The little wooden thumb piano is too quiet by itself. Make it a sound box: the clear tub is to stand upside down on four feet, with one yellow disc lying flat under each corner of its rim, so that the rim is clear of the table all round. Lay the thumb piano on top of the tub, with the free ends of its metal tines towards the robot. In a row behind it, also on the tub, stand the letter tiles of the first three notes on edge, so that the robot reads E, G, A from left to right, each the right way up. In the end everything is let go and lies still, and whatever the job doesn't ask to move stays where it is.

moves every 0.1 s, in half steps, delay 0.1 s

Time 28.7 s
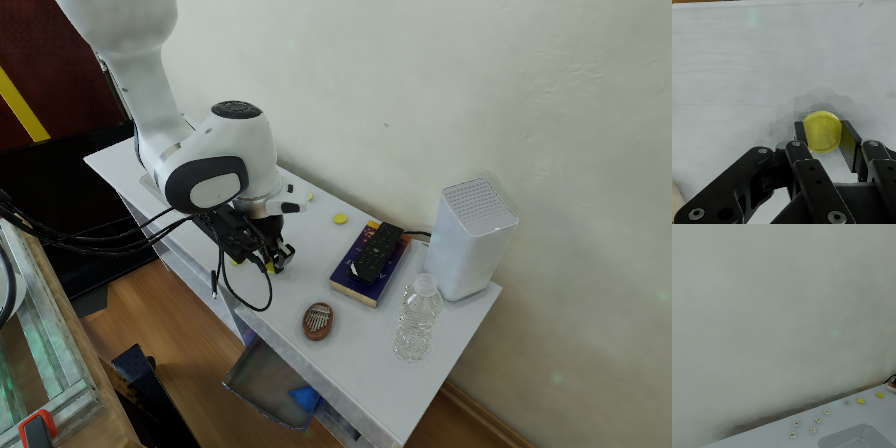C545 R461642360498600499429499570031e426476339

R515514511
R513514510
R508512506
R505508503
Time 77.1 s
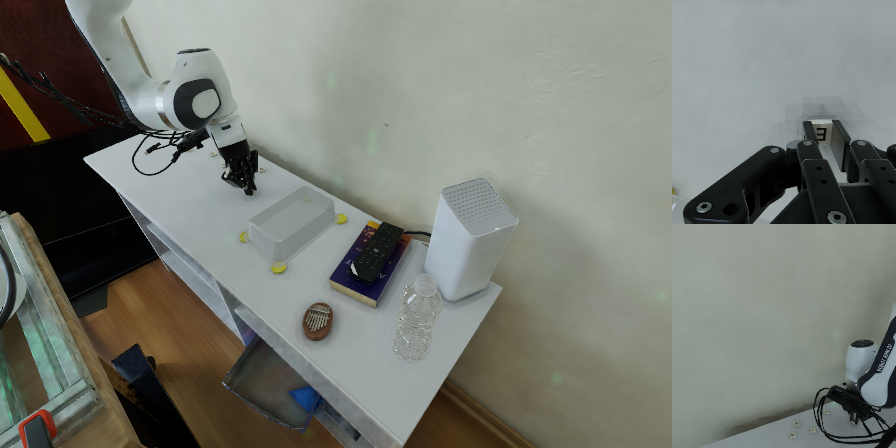C545 R438643426511599495537500593018e393484381

R502506505
R504502502
hold
hold
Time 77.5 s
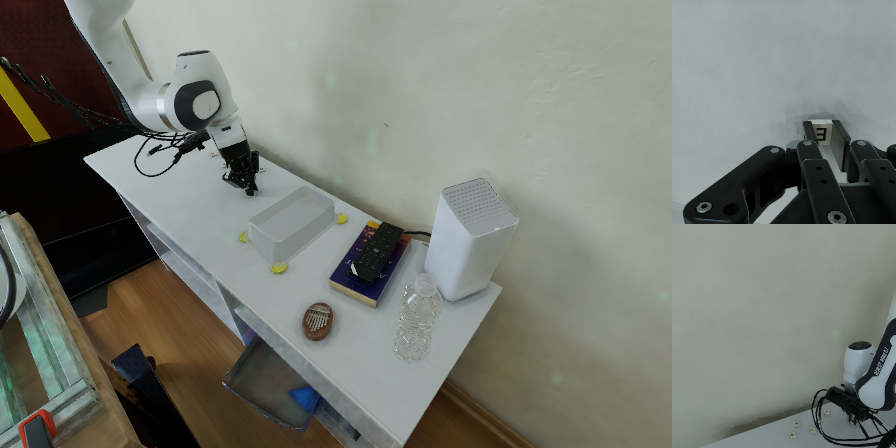C545 R438644427513599495538500593018e392485382

hold
hold
hold
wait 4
R496498498499500502515
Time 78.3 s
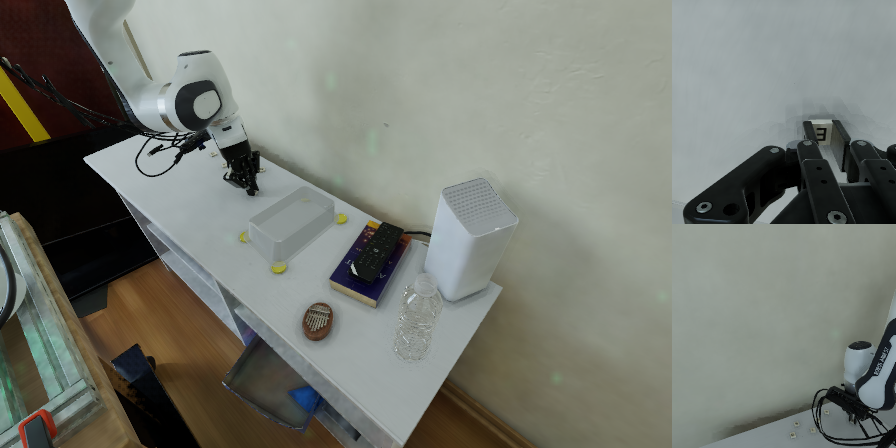C545 R438644427513599495538500593018e392485382

R496498498499500502515
R496490498499500502515
R496482498499500502508
R496470498
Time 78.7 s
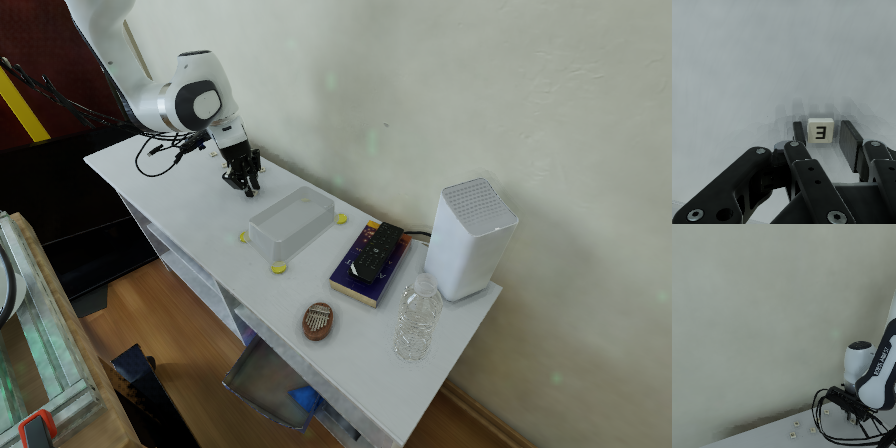C545 R439644427513599495538500593033e392485382

R496462498500500504500
R496464494503500512500
R497470488505500522500
R499476482508500535500
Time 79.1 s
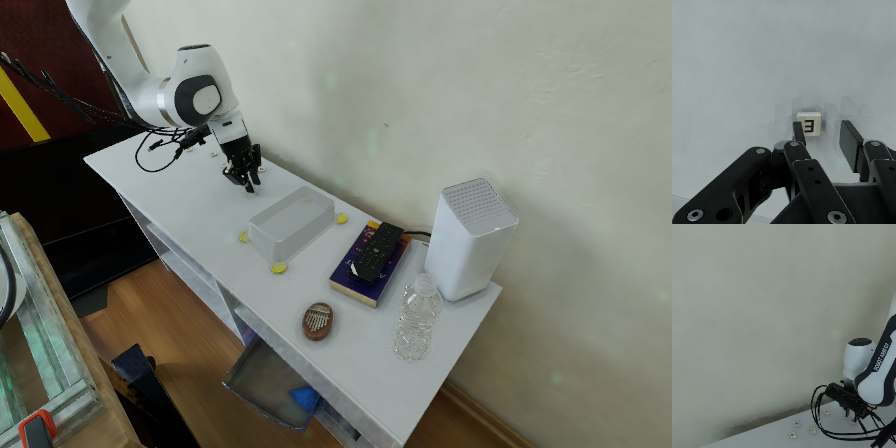C545 R439641429512599497538498592033e394483380

R506478478513498543500
R510478483516498547500
R512478488517498545500
R506490496514498537500
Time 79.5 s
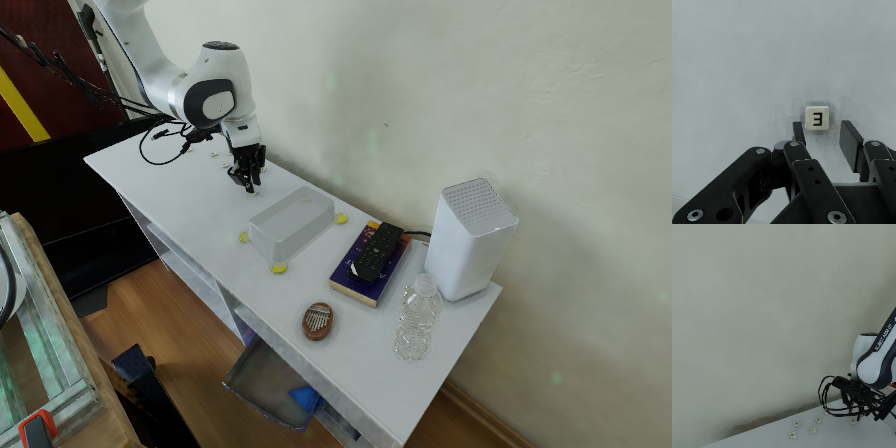C545 R440639426493600504539499592033e408481370

R497502503510496531500
R485520509506496520500
R478538514502496514500
R478542514500498509500
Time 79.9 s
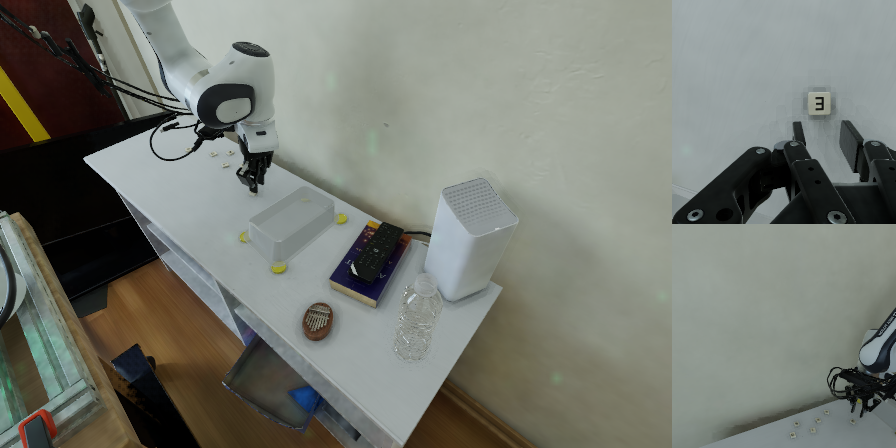C545 R442638424480598509539499592033e418482361

R481542513501498507500
R490530511
R497522512
R499514511
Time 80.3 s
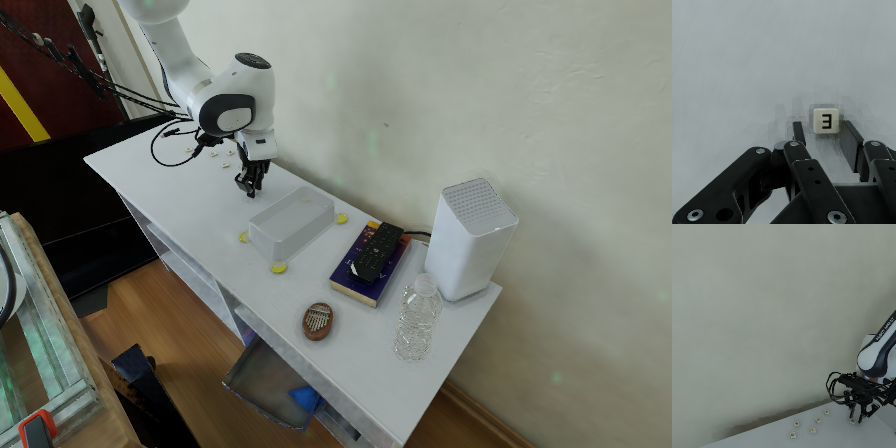C545 R440642425478597509539500592033e419486362

R500510509
R498508508
R498508508
R497508505
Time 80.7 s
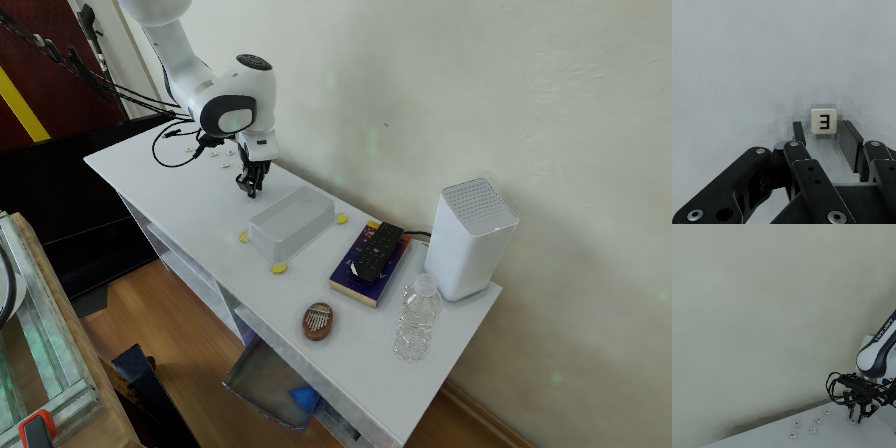C545 R440643425478597510538500592033e420486362

R498508504
R499504502
hold
hold
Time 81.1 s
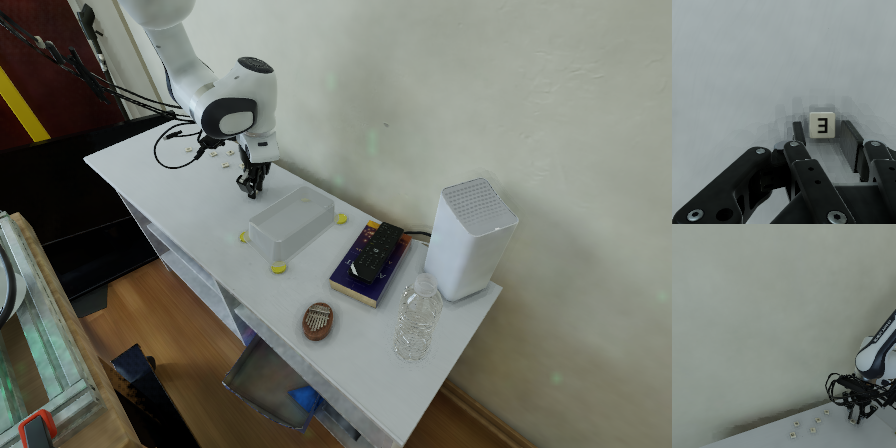C545 R440644426477597510538500592033e420488362

hold
hold
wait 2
R498498499498500499467
R498498499498500499467
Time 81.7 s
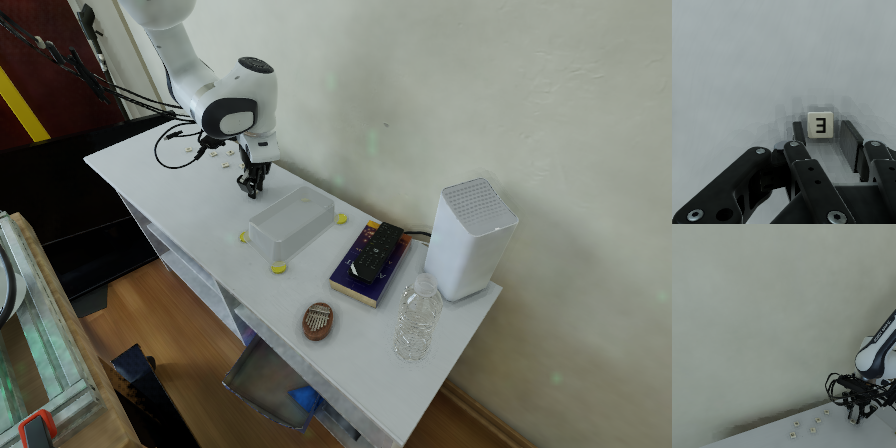C545 R440644426477597510538499592032e420488362

R498498499498500499470
R499498497498500499479
R500488496498500499482
R502476496498500499482
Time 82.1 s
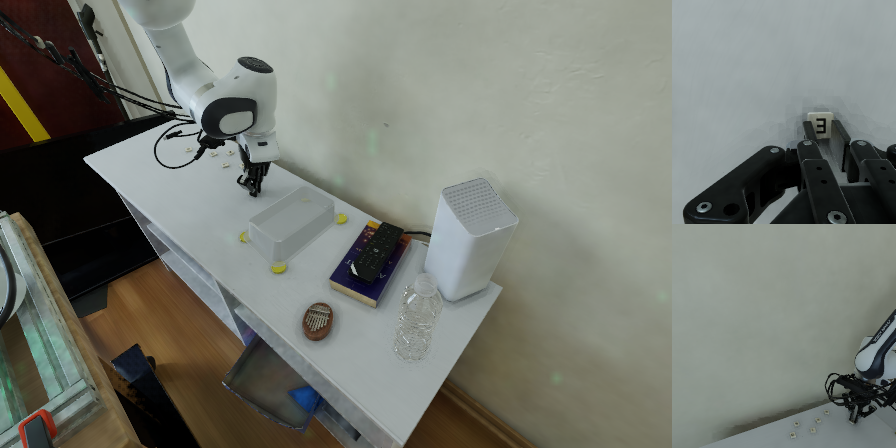C545 R439644427477597510538499593018e420487362

R503460495497506503482
R501444494496512505490
R502440490493534515490
R503442484490554522490
R505446476487576534490
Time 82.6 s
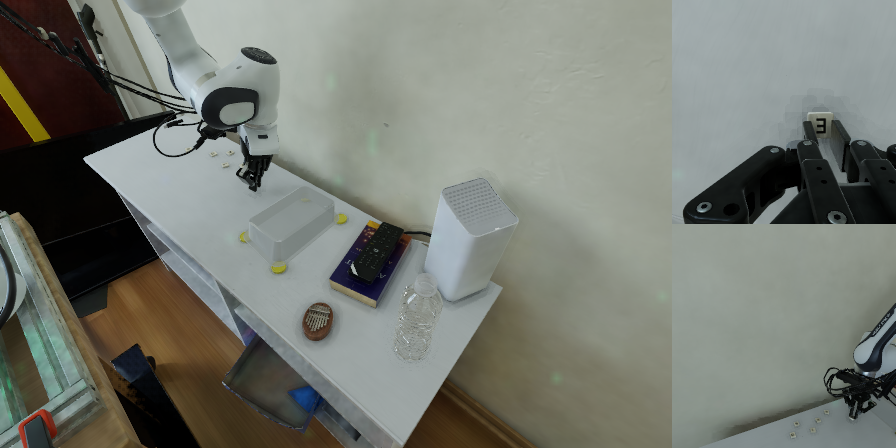C545 R440639427474596511546503589018e419484361

R507448470484590539490
R512450468482598544490
R516450470481600546490
R517452473482600549490
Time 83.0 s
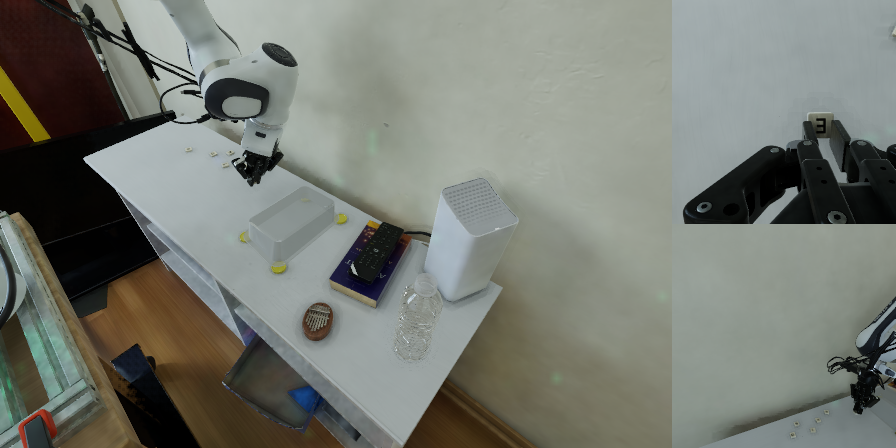C545 R441633424462591517577521561018e420481357

R516452474481600551490
R517452473480600552490
R517454473478600556490
R520454472479598559490
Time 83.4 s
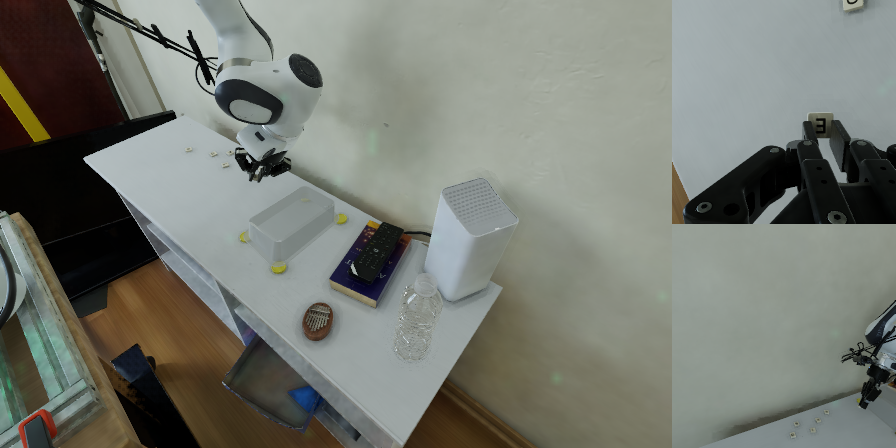C545 R444627421452582532588546514018e423480350

R520454467481596560490
R521456464480596561490
R521458459481594564490
R517458455482592567490
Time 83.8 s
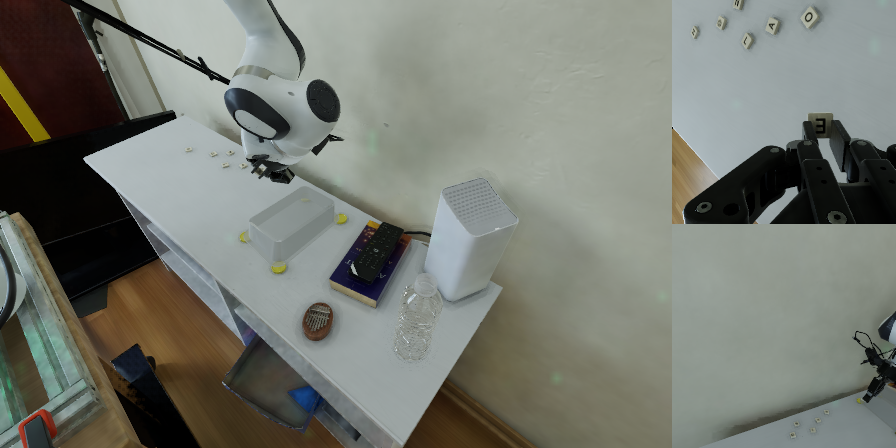C545 R448621419449569551566570471018e426479344

R516458452483592569490
R516458452487590571490
R515460449489590572490
R515460449492588574490
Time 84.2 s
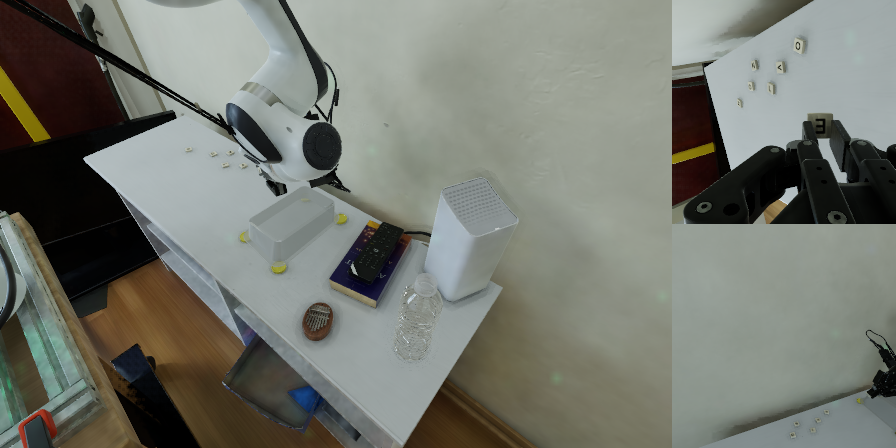C545 R452616415456556571519583447018e429478336

R514462447496588575490
R514462447500586575490
R514464447503586574490
R514466447508586574490
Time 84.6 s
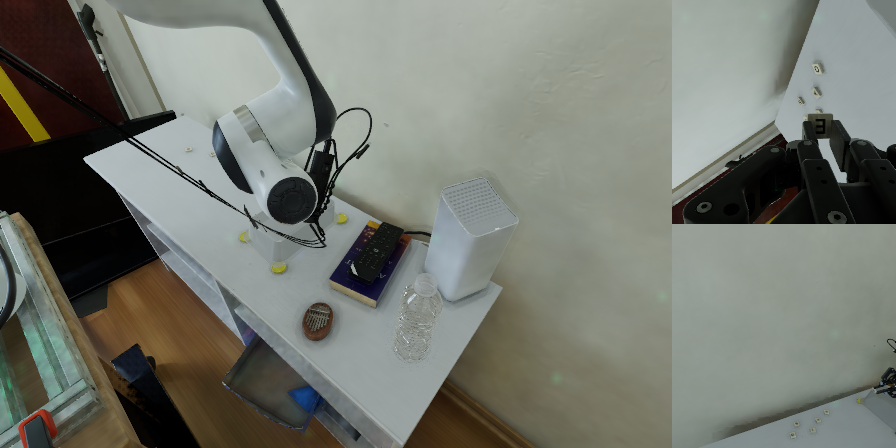C545 R457612410475542587464580451018e430477328

R514468447511586576490
R512472446517586574490
R513478444519584573490
R510490445524586571490
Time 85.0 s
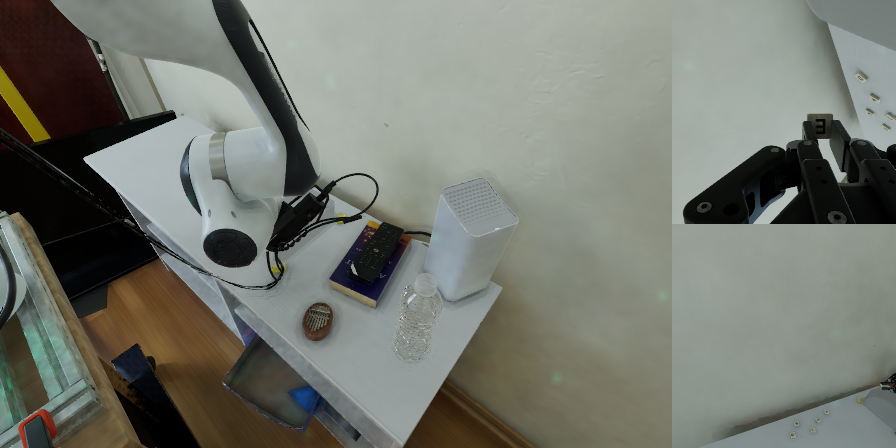C545 R462610404504530595423561484018e430476321

R509500447528586568490
R502518457531586565490
R497534463532586563490
R491544476533582557490e536574422
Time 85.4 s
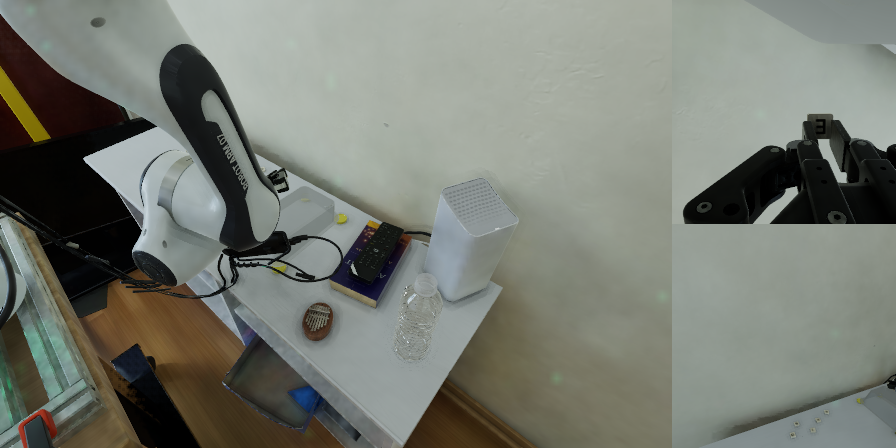C545 R467609398539524589411533531018e432478315

R488546483533576553490e540590415
R489544490528558539490
R494544493520542527490
R495538497512522517490
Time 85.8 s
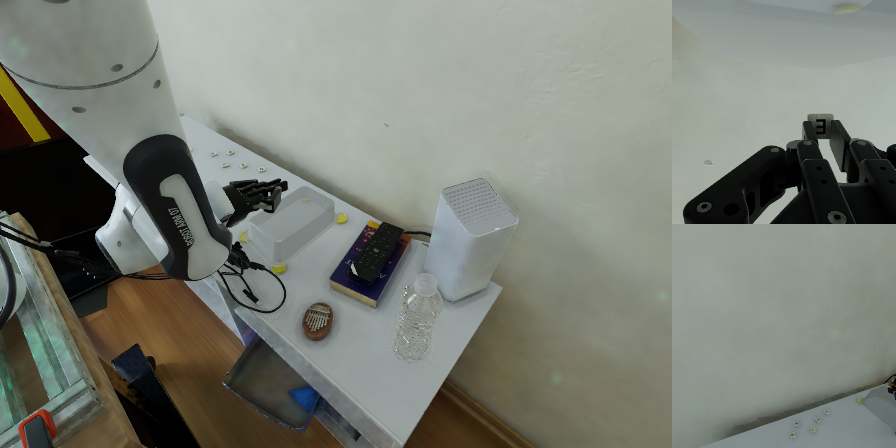C545 R467615396564524573424507565018e436487307

R496532505507510510490e514562445
R497520507504504506490e509546451
R496512505
R489510504
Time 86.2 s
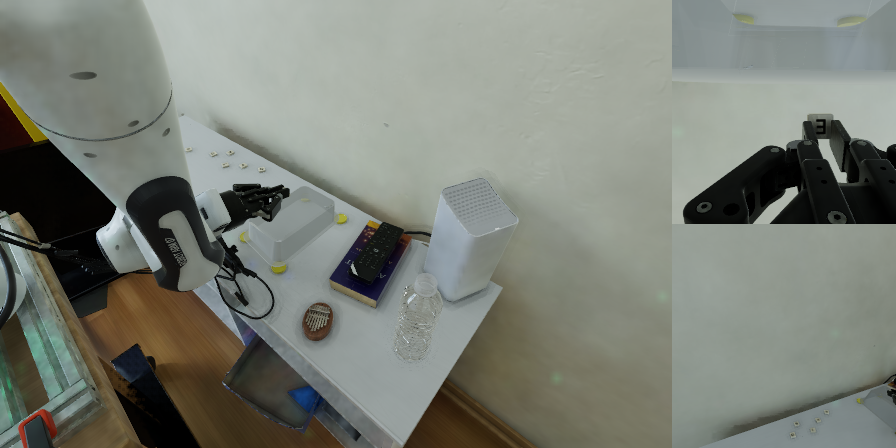C545 R468619395569524568430501571018e439494303

R487508505500496504490
R483506508500494504490
R483506508500494504490
R486506507500494504490
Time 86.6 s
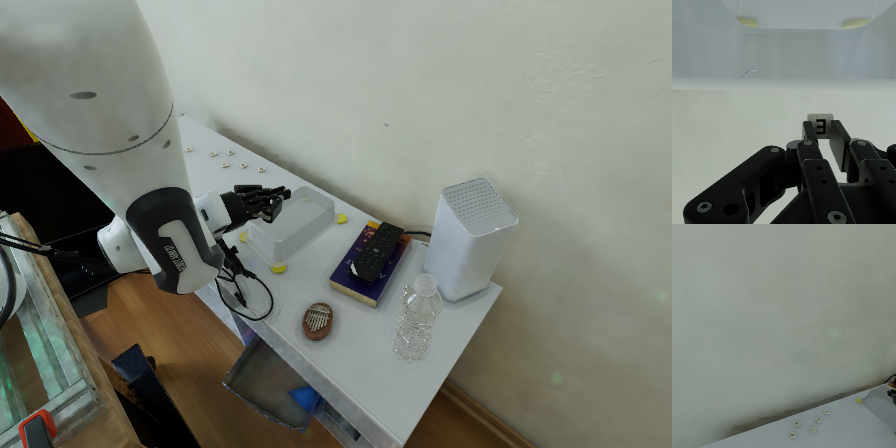C545 R468619395570524568430501572018e439496301

R489504504
R496502500
R497502501
hold
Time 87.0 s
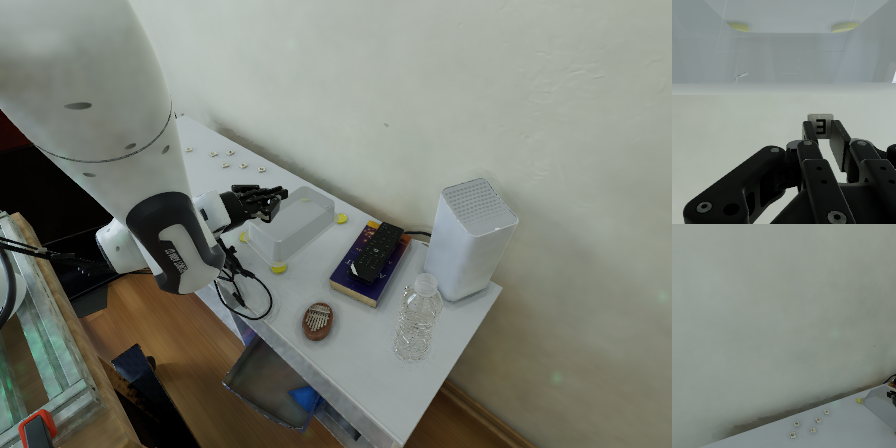C545 R467620396568525569429499570018e439497299

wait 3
R501504503
R503506503
R503512503
R503518503e505528485
R500516504e504530482
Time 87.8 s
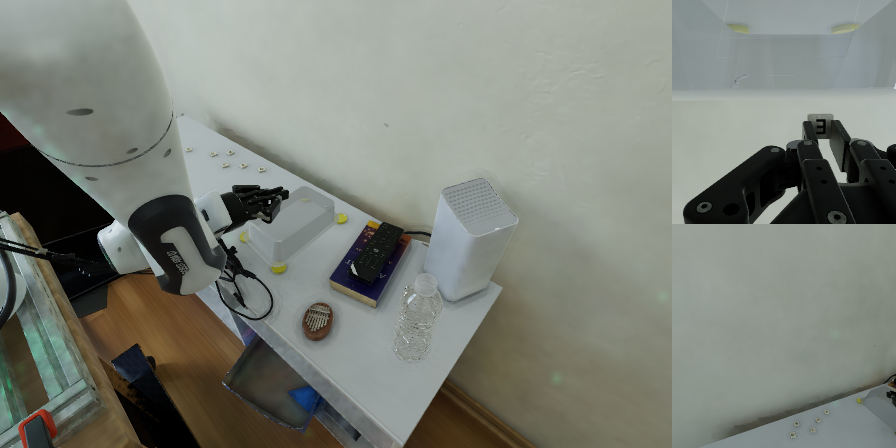C545 R467621396568525569429499570018e439498299

R501518503
R501516498
R501512498
R501508498
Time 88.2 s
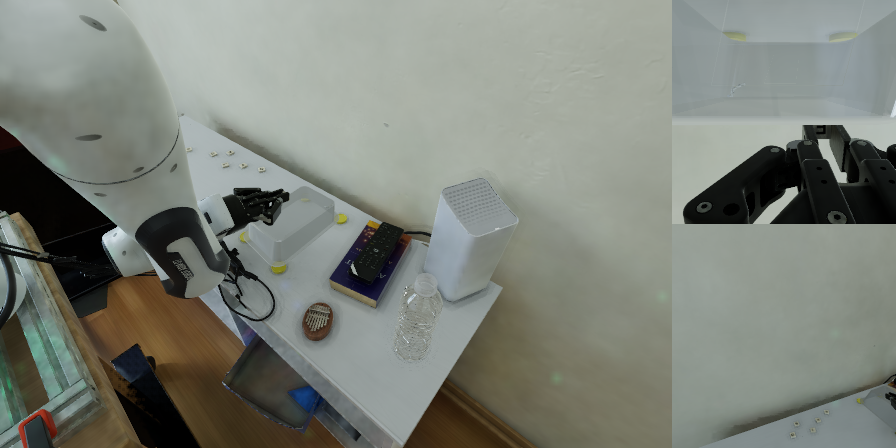C545 R467623397567525569428499570018e440501297

R501504498
hold
hold
hold
